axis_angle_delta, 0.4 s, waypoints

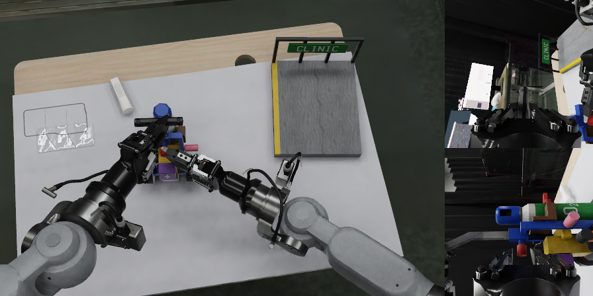R 522 77 156, 59 81 1, 0 1 -100, 29. L 531 68 290, 77 -58 -27, -34 0 -94, 15. Camera 107 29 1270, 35 -5 -94, -14 -99 0

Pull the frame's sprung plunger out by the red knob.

right position: 0.2 0.3 0.0; rotation: -0.10 0.02 1.00 0.4; gripper: 0.0
left position: 0.0 0.0 0.0; rotation: -0.45 0.71 -0.55 0.1; gripper: 0.0
